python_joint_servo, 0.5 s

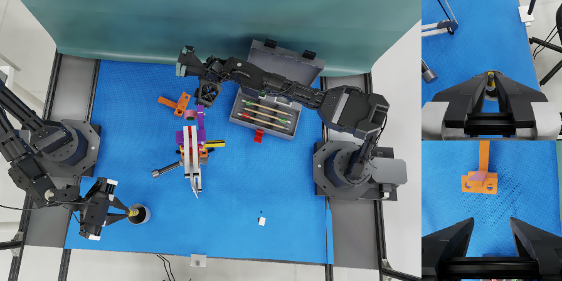R joints -23 20 -9 6 52 -16, 195 35 173, 9 41 -91, 99 -17 2, 42. L joints -54 -24 42 -138 -47 112, -199 201 212, -10 -68 -73, -99 16 -2, 6. Camera -195 -21 1047, 25 1 -97, 8 -100 1
right.servo_j([-0.401, 0.354, -0.152, 0.113, 0.905, -0.281])
right.gripper.move(0.042)
left.servo_j([-0.944, -0.412, 0.734, -2.401, -0.823, 1.959])
left.gripper.move(0.006)

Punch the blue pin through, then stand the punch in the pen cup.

left.servo_j([-0.941, -0.427, 0.732, -2.399, -0.811, 1.966])
left.gripper.move(0.000)
